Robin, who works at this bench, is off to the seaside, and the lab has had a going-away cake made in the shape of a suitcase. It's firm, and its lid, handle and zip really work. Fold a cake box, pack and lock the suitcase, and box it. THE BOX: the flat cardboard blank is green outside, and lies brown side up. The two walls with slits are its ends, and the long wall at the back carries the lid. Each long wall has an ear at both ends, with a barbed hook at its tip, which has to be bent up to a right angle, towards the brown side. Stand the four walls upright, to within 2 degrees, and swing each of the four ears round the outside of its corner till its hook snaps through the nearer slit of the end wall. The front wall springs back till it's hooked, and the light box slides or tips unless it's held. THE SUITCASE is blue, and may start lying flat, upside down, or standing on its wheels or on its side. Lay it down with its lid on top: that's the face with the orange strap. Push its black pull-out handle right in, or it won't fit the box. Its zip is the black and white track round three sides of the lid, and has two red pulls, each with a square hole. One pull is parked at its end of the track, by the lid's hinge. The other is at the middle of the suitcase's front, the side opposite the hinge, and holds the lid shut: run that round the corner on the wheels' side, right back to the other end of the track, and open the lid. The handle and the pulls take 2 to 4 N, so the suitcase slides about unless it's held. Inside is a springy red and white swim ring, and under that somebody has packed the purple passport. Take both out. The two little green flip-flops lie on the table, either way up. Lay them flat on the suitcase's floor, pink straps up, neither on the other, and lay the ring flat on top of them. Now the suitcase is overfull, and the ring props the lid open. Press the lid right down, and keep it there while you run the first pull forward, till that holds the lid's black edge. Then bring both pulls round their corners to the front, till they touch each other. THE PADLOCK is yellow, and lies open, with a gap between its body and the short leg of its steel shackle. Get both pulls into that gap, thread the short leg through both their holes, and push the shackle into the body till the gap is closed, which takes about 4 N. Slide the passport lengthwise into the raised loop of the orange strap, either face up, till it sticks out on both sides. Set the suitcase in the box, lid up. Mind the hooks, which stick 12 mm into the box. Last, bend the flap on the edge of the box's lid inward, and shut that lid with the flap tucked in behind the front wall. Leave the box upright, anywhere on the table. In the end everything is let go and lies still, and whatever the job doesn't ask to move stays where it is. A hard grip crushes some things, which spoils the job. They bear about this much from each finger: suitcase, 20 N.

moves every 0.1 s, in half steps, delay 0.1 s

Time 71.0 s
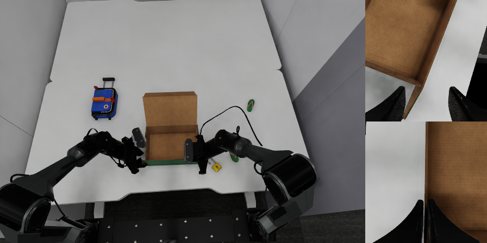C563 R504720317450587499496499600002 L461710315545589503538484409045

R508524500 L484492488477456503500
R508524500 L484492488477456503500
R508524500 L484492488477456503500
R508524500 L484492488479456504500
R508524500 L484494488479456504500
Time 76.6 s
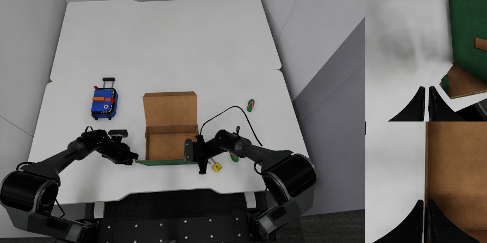C563 R504720317450587499496499600002 L446721316529595495594470485003

R508524500 L504502499
R508524500 L506502501
R508524500 L506502501
R508524500 L506500501
R508524500 L504500501
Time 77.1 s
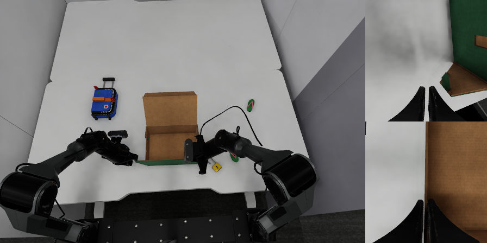C563 R504720317450587499496499600002 L446721315530595496594470485003

R508524500
R508524500
R508524500
R508524500
R508524500 L501500486
R508524500 L500500471
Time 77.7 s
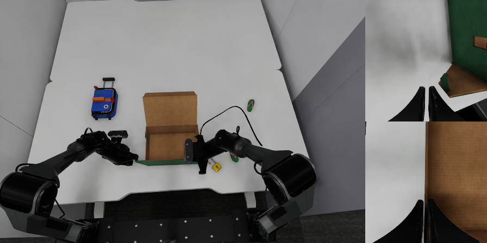C563 R504720317450587499496499600002 L446721315530595496594469485003

R508524500 L518502473
R508524500 L538500484
R508524500 L538500512498488500500
R508524500 L529498535498478500500
R508524500 L525500548500472500500
